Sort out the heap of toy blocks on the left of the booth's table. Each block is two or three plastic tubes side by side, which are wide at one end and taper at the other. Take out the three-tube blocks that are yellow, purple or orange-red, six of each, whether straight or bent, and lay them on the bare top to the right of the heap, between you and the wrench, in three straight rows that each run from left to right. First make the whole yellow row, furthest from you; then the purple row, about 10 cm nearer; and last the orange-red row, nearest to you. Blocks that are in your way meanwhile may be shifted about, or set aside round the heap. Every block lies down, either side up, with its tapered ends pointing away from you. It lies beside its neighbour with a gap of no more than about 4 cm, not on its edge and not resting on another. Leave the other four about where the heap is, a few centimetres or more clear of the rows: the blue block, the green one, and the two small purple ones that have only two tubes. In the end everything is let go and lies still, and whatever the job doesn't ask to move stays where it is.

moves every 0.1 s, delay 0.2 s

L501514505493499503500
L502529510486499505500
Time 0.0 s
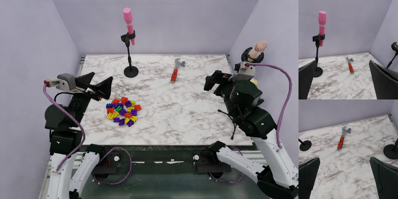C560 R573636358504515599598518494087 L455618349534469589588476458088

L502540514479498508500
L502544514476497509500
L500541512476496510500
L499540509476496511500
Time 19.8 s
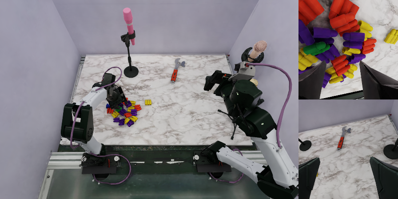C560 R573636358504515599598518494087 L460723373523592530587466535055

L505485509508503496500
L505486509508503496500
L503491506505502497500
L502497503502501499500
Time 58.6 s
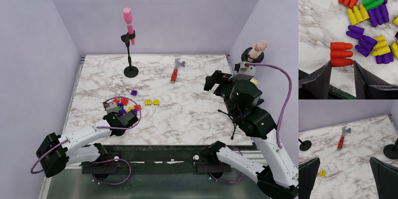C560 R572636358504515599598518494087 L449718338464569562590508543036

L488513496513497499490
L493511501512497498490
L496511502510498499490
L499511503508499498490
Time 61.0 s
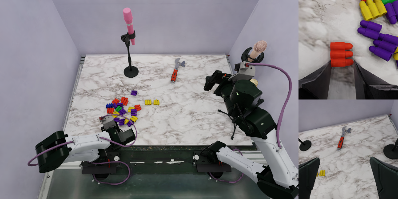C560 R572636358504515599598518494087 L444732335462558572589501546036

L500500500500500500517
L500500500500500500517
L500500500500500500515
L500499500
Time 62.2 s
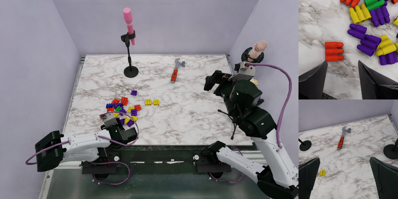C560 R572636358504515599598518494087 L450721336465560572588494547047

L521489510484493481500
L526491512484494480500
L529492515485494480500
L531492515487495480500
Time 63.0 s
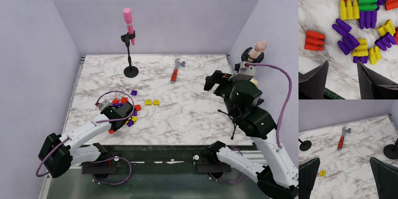C560 R572636358504515599598518494087 L457718343473585546571486569047

L518497511497499489500
L518495512497498489500
L517495513498498489500
L515494512499498490500
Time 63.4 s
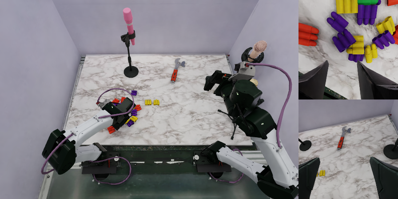C560 R572636358504515599598518494087 L460720344477589539568486572047

L513493510500499492500
L512491509501500493500
L510490509501500494500
L509490509502500494500
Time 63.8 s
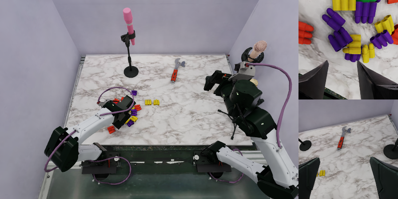C560 R572636358504515599598518494087 L461721345479591537566486574047

L509491508502500495500
L507493506502500496500
L505495504
L502498502
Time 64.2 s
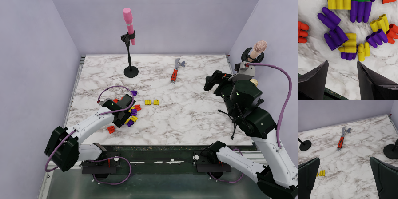C560 R572636358504515599598518494087 L463719347482591538565482574047

hold
hold
hold
hold
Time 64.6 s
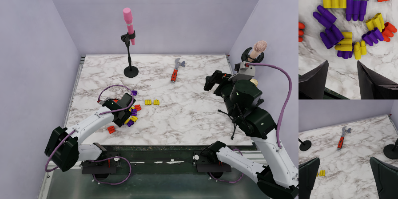C560 R572636358504515599598518494087 L463718347483591538565481574047

L501503500502500503500
L502506500505499506500
L502509500507498508500
L501511500509497510500
L496518502507496509500
L492522503505495508500
L490521503503496506500
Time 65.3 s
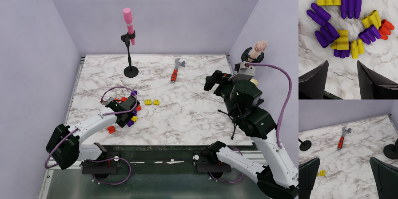C560 R572636358504515599598518494087 L467719348480588544567480572047

L491515502502497504500
L492510501502498503500
L492508500502498504500
L491508498501498504500
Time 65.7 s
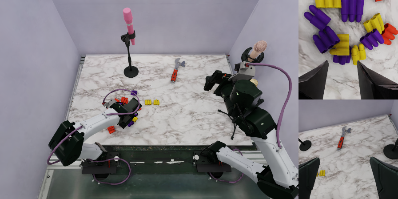C560 R572636358504515599598518494087 L467723349478587545566479572047

L490509497500498505500
L489509496500498505500
L490510496500498505500
L491511497500498504500
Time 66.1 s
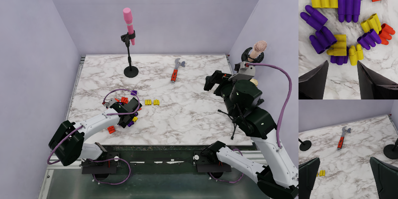C560 R572636358504515599598518494087 L467724349478586545566479572047

L494510501501498502500
L497509503
L498510503
L498509503
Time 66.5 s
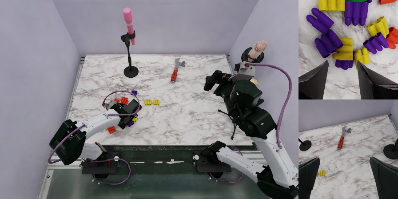C560 R572636358504515599598518494087 L465727349475586545566481573047

L498510503
L497508503
L497506503
L497504502
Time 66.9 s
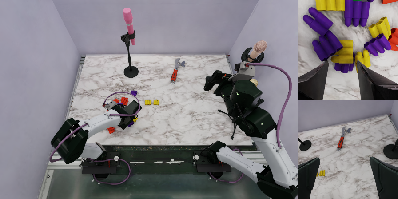C560 R572636358504515599598518494087 L465729349475586545565481573047

L497502501
L496502500
L496502499
L496502499
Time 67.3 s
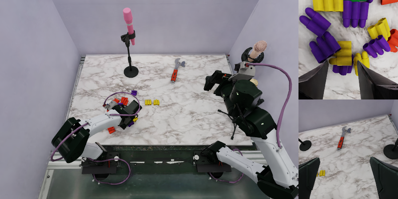C560 R572636358504515599598518494087 L465729350476586546565479573047

L496502499
L497501499
L498501499
hold
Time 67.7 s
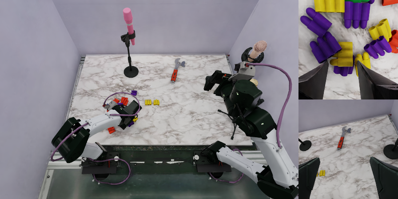C560 R572636358504515599598518494087 L465730350475585545565480574047

hold
hold
L500500499499501501474
L500500499499501501474
L500500499499501501482
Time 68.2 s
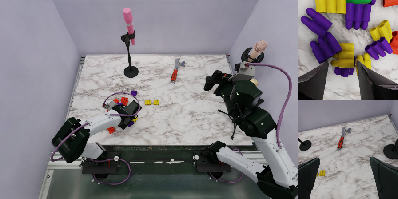C560 R572636358504515599598518494087 L464730350474585545565480574040

L500499500499500500486
L500499500499500500486
L500499500499500500486
L500495499
L501492500
L501482499
L502473499
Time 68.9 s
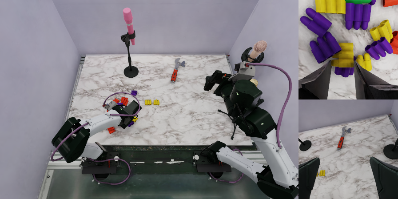C560 R572636358504515599598518494087 L464730350474585545565481573036

L503463500
L503458499502500498490
L501467498502500498490
L500478497
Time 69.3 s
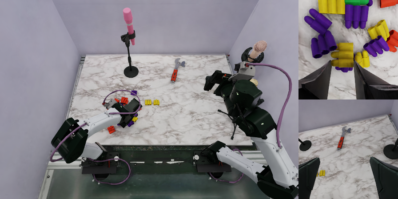C560 R572636358504515599598518494087 L464723350473586544566483574036

L498489497
L500491499
L502491501502499497490
L503491502503499497490
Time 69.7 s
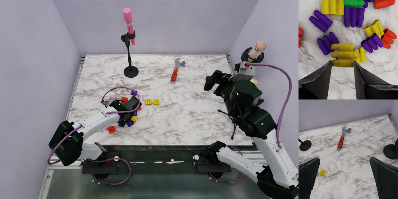C560 R572636358504515599598518494087 L464720349472586543566484574036

L504491503503499497490
L504492503503499497490
L503495502
hold
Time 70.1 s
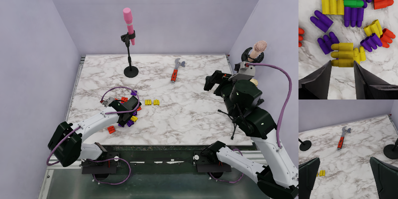C560 R572636358504515599598518494087 L464718349474585545565482573036

hold
hold
hold
L514501504497508500490
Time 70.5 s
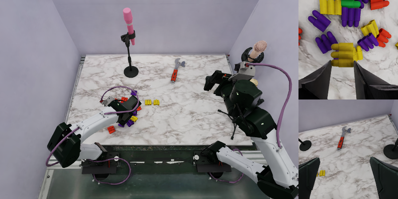C560 R572636358504515599598518494087 L464718350474585545564480574036

L527502509493516500490
L539503513491523500490
L545507513488527499490
L546508511488529498490
